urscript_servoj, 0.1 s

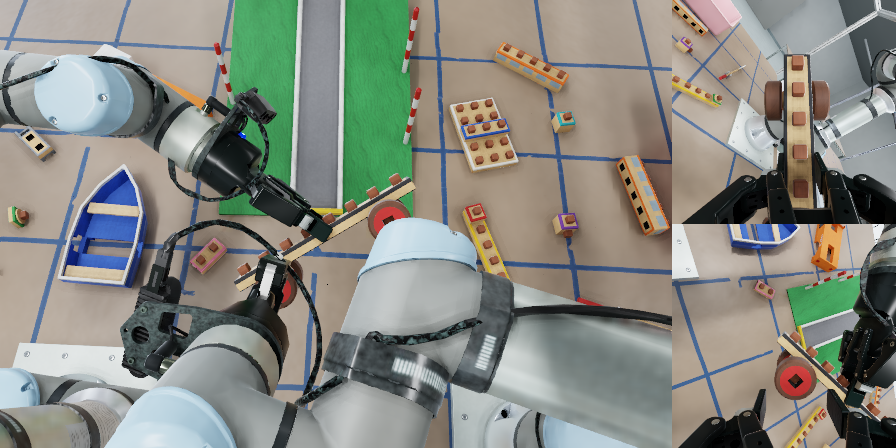R joints 163 -103 109 -104 -121 -6, 135 30 337, 52 -3 -85, 82 -24 52, 62. L joints -95 -83 -117 -126 28 88, 239 -22 309, -46 -85 -26, -53 3 85, 32. Camera -4 -44 900, 39 1 -92, 5 -100 1
servoj([2.8417, -1.8059, 1.9105, -1.8116, -2.1166, -0.0964]) # right
rq_move(76) # right
servoj([-1.6649, -1.4558, -2.0403, -2.2046, 0.4973, 1.5330]) # left
rq_move(162) # left

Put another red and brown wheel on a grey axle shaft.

servoj([2.8577, -1.8118, 1.8678, -1.7554, -2.1189, -0.0783]) # right
rq_move(74) # right
servoj([-1.6735, -1.4773, -1.9949, -2.2151, 0.5247, 1.5373]) # left
rq_move(255) # left
